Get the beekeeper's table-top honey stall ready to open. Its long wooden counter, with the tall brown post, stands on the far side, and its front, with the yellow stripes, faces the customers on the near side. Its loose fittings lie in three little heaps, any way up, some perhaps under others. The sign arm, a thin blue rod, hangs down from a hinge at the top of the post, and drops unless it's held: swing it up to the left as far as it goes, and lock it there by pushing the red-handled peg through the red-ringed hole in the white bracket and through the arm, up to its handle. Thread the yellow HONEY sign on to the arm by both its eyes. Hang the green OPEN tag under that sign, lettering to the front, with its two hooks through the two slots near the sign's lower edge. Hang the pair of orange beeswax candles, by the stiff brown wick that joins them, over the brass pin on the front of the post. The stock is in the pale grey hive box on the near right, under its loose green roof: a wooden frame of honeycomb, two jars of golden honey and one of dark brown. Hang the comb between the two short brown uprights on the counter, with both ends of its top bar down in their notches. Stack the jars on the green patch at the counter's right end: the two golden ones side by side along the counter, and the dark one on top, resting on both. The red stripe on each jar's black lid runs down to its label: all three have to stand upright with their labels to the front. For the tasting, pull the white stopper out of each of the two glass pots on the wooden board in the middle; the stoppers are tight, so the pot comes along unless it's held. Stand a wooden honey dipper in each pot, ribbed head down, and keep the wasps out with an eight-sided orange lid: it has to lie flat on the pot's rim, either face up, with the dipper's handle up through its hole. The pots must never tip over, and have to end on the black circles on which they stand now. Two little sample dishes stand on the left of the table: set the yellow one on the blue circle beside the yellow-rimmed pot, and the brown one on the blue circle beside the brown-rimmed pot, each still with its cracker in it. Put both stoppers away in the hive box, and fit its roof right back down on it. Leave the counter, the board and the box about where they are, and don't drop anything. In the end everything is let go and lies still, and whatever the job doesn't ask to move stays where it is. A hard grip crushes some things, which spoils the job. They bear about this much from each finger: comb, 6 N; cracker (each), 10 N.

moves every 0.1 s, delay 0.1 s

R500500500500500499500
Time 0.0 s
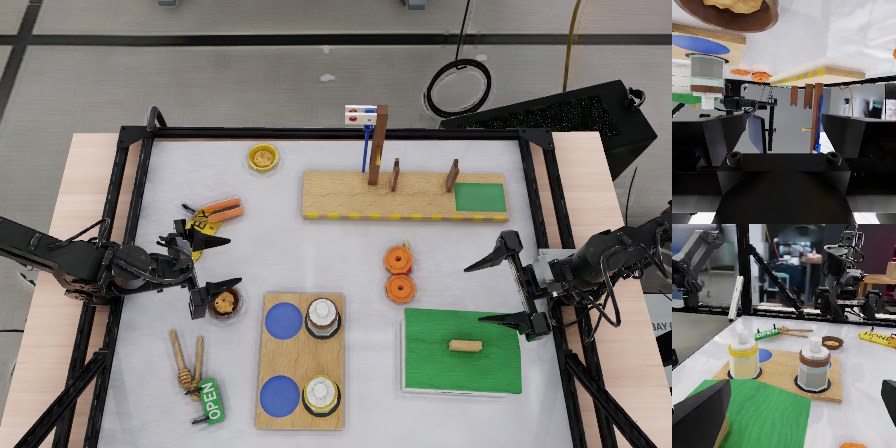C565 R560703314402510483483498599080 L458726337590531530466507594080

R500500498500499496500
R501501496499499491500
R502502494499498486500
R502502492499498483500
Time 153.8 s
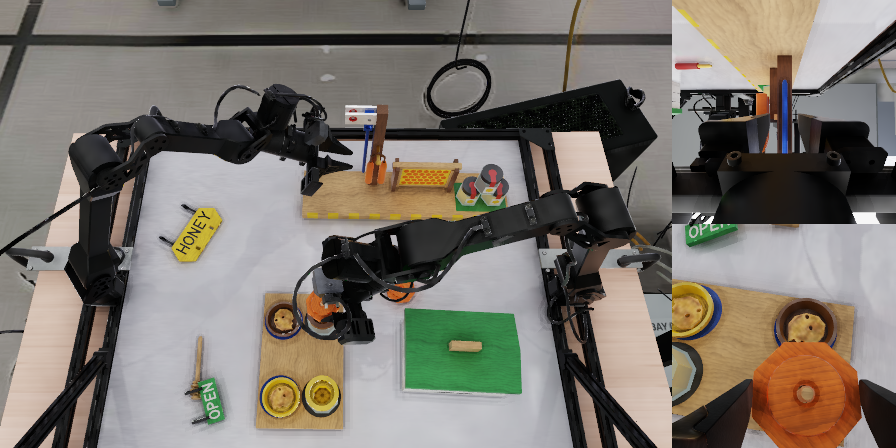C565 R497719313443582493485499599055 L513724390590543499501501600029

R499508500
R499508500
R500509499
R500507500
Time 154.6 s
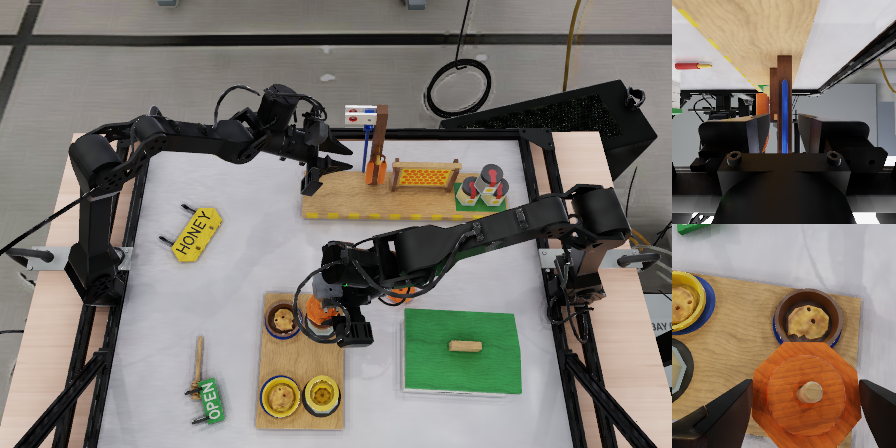C565 R497724313444582493485499599055 L513724390590543499501501600029

R500506500
R500504500
R500504500
R500504500
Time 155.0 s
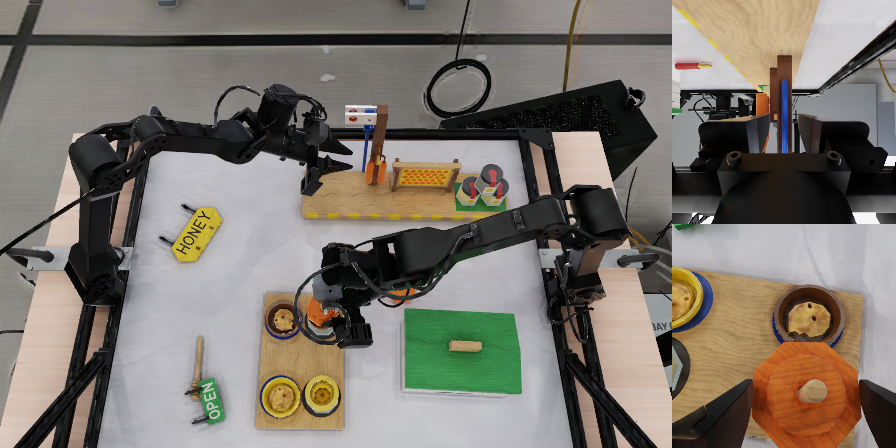C565 R497725313443582493485499599055 L513724390590543499501501600029

R500505500
R500506500
R500506500
R500504500
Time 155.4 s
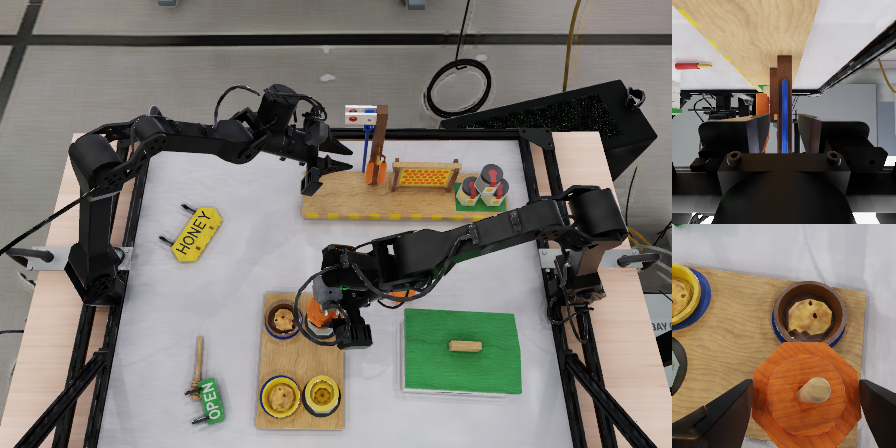C565 R497727313443582493485499599055 L513724390590543499501501600029

R500503500
R500504500
R500506500
R500504500
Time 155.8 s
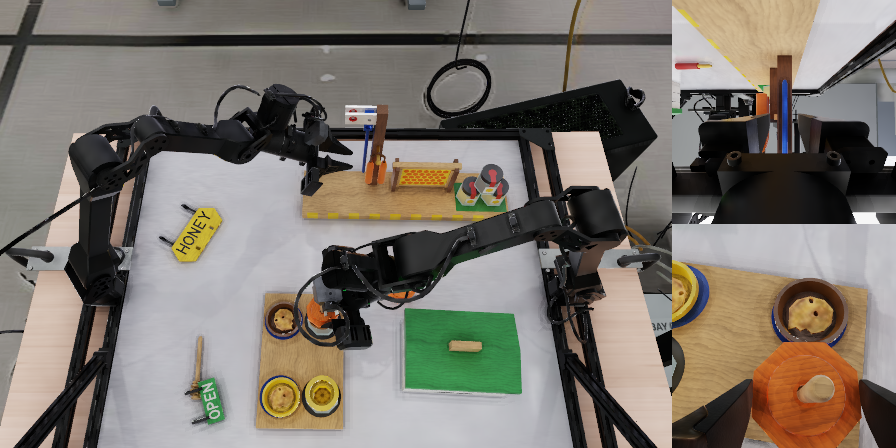C565 R497729313443582493485499599055 L513724390590543499501501600029

R500502500
hold
hold
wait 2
R500500500500500500514
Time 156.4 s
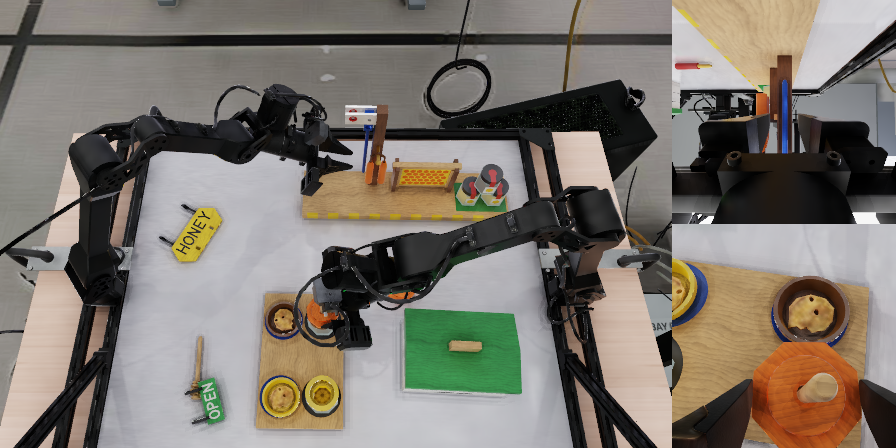C565 R497729313444582493485499599055 L513724390590543499501501600029

R500500500500500500513
R500500500500500500510
hold
hold
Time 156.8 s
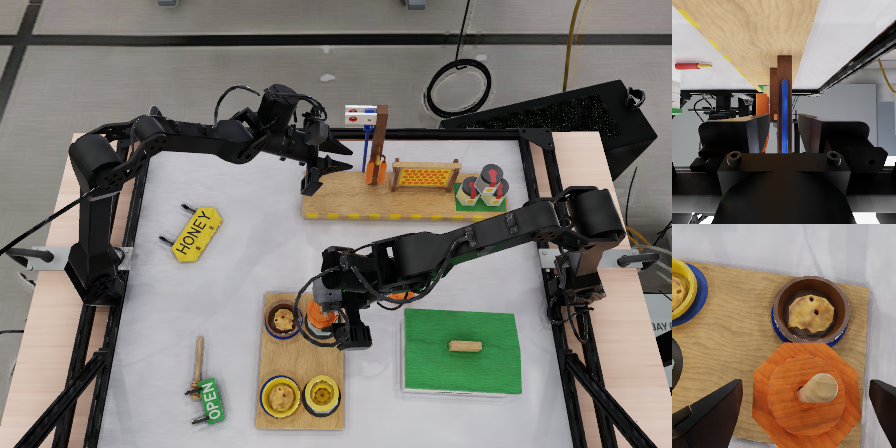C565 R497729313444582493485499599067 L513724390590543499501501600029

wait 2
R500483500
R501467500
R501457500
R501459500
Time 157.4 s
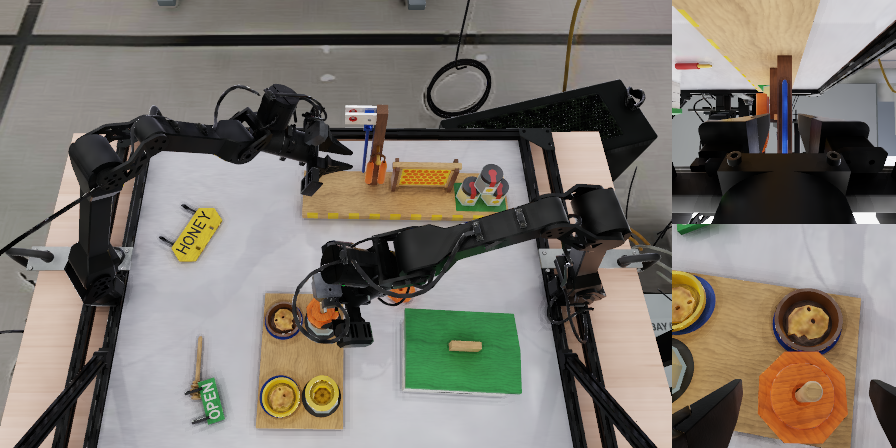C565 R497719313444582493485499599067 L513724390590543499501501600029

R501473500
R500485500
R500495500500500500460
R500496500500500500460
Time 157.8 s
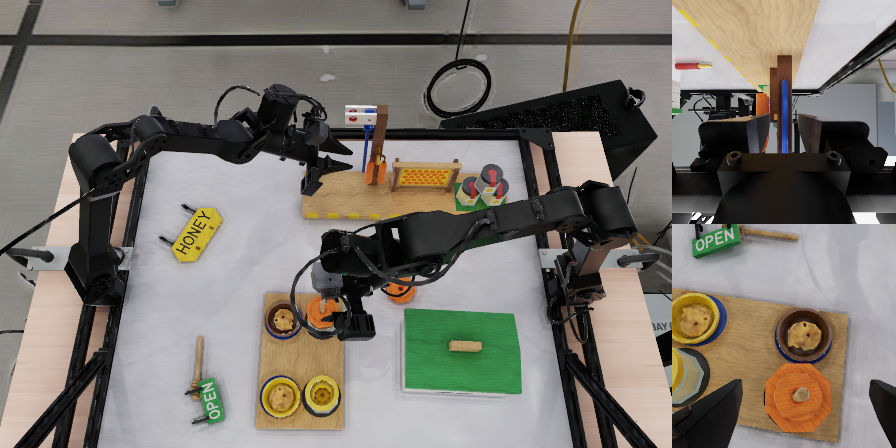C565 R497711313444582493485499599046 L513724390590543499501501600029

R500497499500500500469
R500498499500500500489
hold
hold
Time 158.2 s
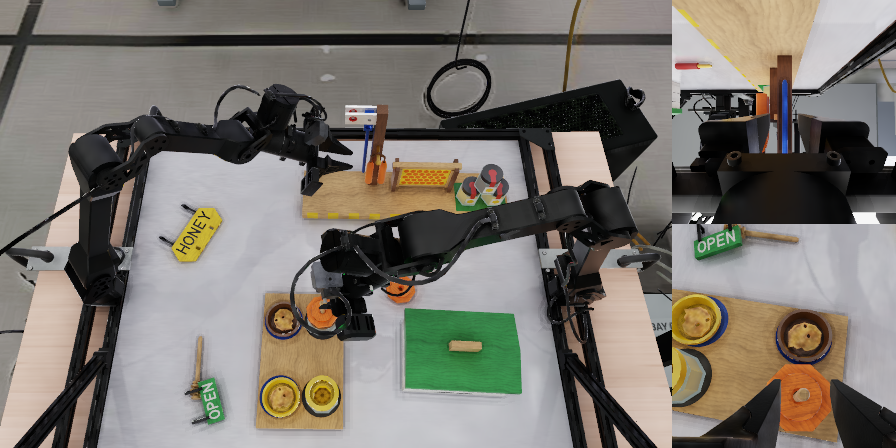C565 R497711313444582493485499599025 L513724390590543499501501600029

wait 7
R500485501
R501470501
R501477500
R501492499
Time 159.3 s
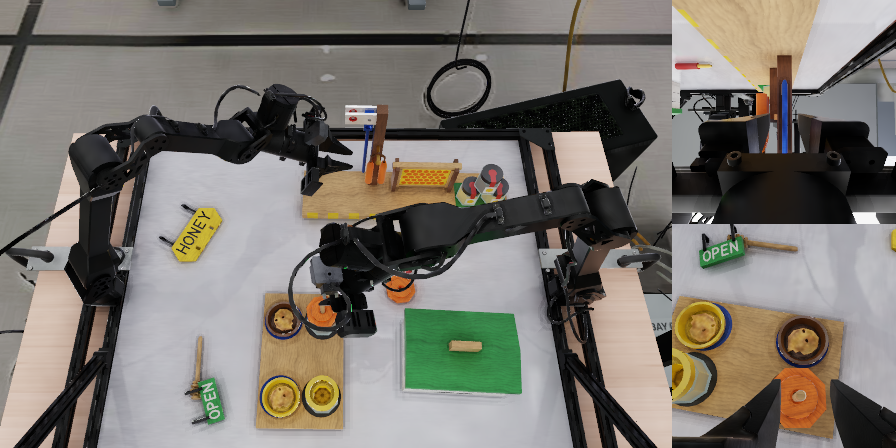C565 R497703313444582493485499599025 L513724390590543499501501600029

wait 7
R500500501499501500500
R502504502499503498500
R504508502498506497500
R506512505497510496500
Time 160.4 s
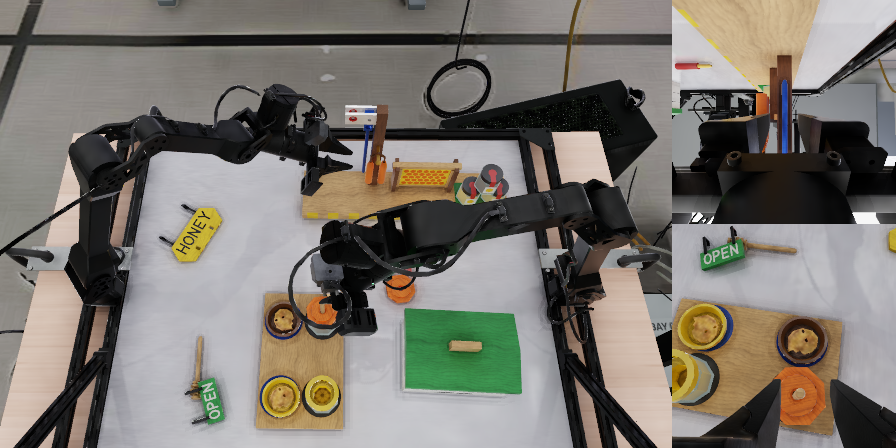C565 R498704314445583493489500599025 L513724390590543499501501600029

R509515507497513494500
R511517508496516494500
R514519509496519493500
R516521509496521493500
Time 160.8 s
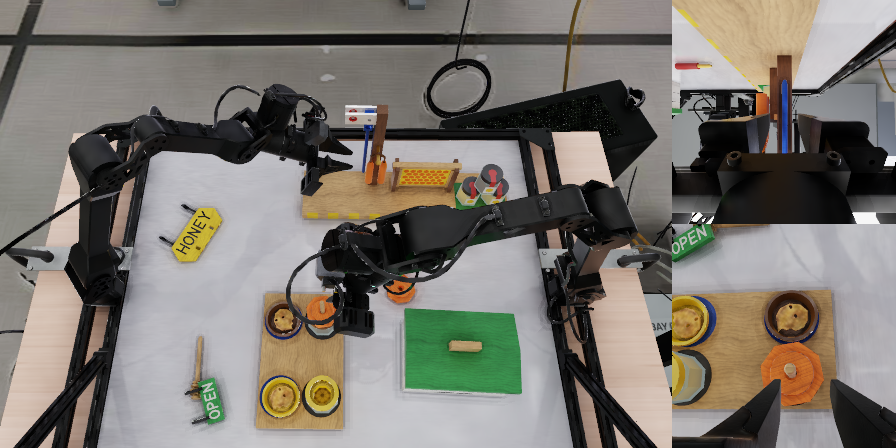C565 R502711317452588500510505599025 L513724390590543499501501600029

R517521511496523493500
R519523512497525493500
R521523513498526494500
R523522513498527495500
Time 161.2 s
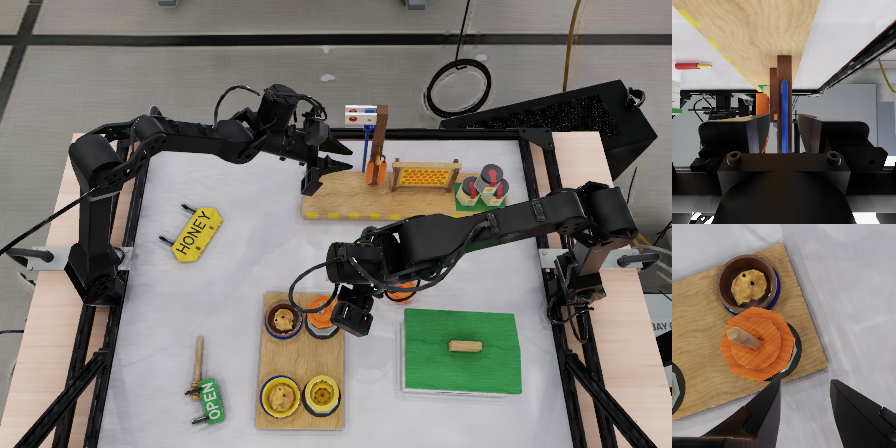C565 R510720322463592512543506590025 L513724390590543499501501600029

R524522514499528495500
R524521514500528496500
R525519514501528497500
R526519514502528498500
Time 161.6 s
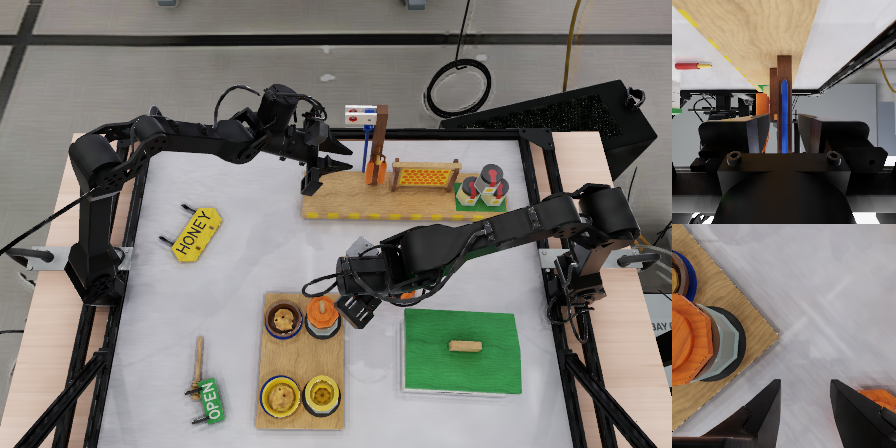C565 R520729327475594524574502567025 L513724390590543499501501600029

R526516514503527499500
R525515514504525499500
R524512514505523500500
R522511512505522501500
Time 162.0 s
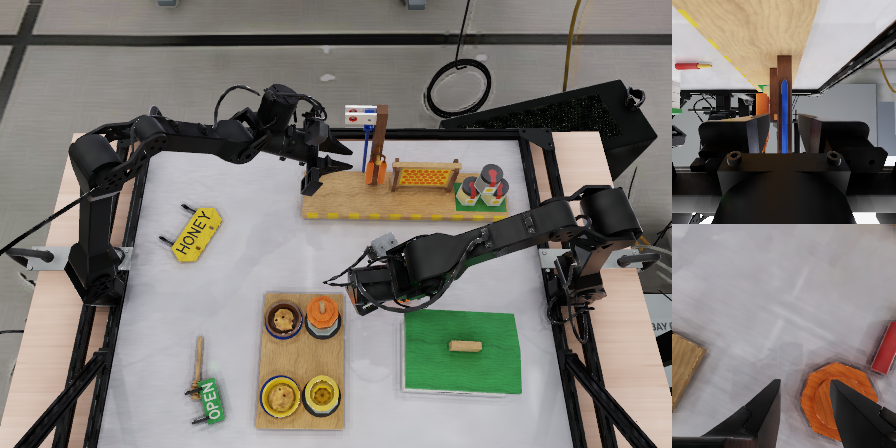C565 R531735334489592538594498533025 L513724390590543499501501600029

R521509511505520502500
R519507510505518502500
R517506510505516502500
R514505508505513502500
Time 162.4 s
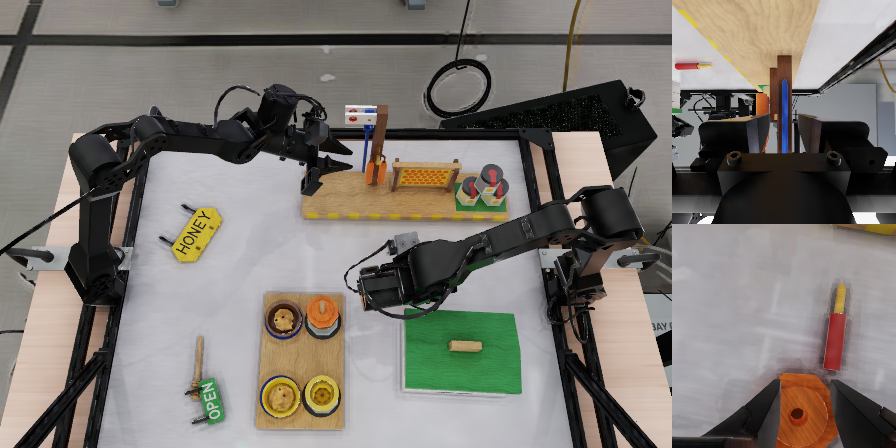C565 R538738337496589546599499512025 L513724390590543499501501600029

R511504506504510502500
R508502505503507502500
R505501503501504501500
R502500502
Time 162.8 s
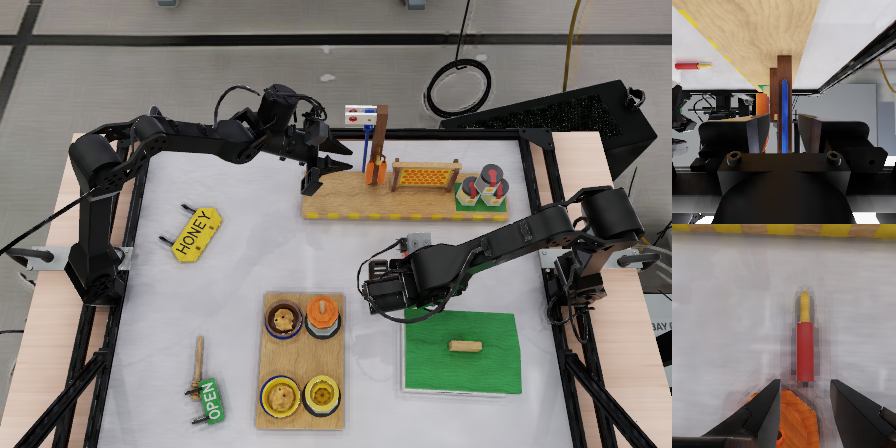C565 R542739339499587550600500502025 L513724390590543499501501600029

hold
hold
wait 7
R500505502
R500509504
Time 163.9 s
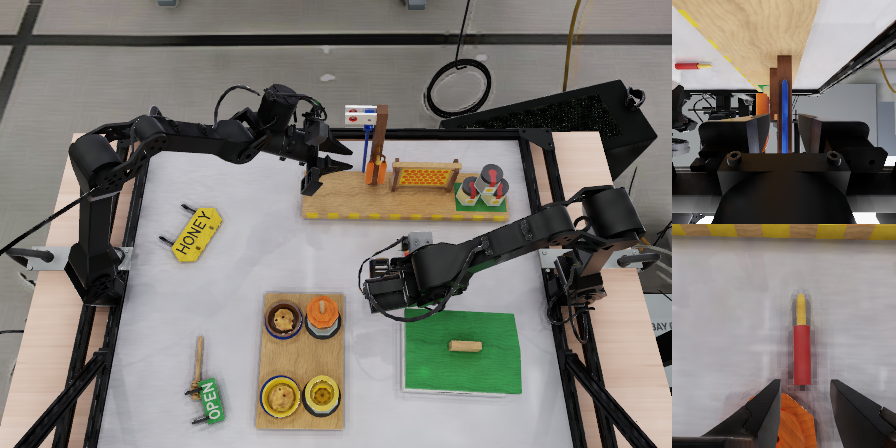C565 R542739340499587550600501501025 L513724390590543499501501600029

R501511506
R500511506
R500512506
R500511506
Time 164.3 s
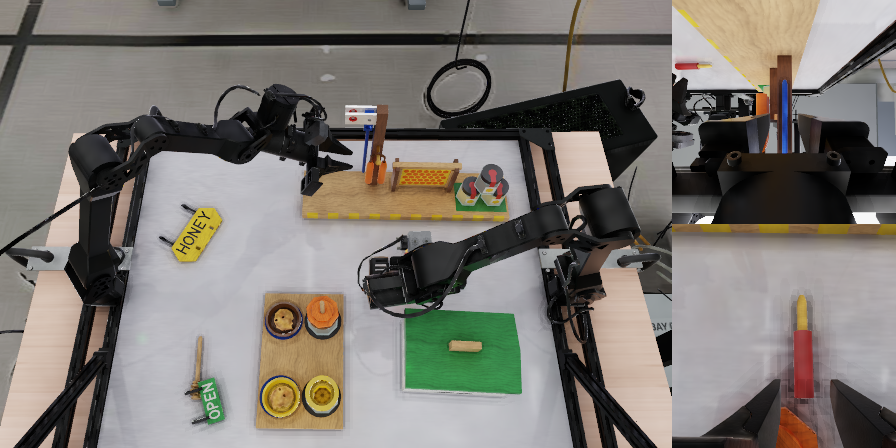C565 R542744342499587549600501501025 L513724390590543499501501600029

R500507504
R500506504
R500507504
R500507504
